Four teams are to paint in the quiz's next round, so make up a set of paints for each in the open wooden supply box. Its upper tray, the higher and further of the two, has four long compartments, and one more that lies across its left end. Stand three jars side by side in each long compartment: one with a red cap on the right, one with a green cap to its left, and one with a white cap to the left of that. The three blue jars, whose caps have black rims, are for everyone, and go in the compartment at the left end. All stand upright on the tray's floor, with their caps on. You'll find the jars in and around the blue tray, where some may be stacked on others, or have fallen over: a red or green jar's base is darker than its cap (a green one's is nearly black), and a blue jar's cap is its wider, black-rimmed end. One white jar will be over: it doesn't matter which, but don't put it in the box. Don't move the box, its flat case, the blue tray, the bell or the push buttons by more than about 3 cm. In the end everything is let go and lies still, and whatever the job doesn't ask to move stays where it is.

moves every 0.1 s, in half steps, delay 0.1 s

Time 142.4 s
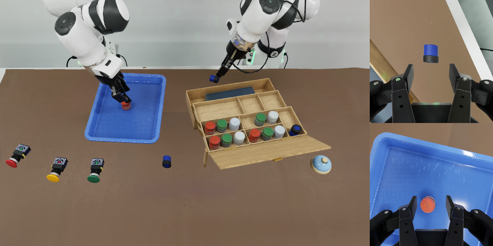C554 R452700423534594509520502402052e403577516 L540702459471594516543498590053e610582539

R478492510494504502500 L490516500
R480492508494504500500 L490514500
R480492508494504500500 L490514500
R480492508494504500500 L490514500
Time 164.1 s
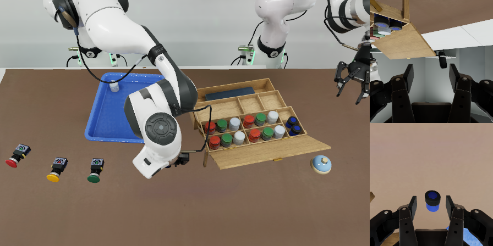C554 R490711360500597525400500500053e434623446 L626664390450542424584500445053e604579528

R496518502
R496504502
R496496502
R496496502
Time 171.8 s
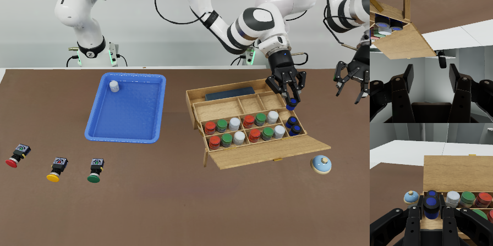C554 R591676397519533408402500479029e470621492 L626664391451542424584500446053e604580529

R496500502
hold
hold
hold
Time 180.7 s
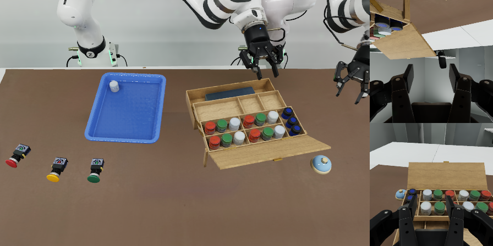C554 R569662410519534408402500479053e451596500 L626664390451542424584500446053e604580529

done
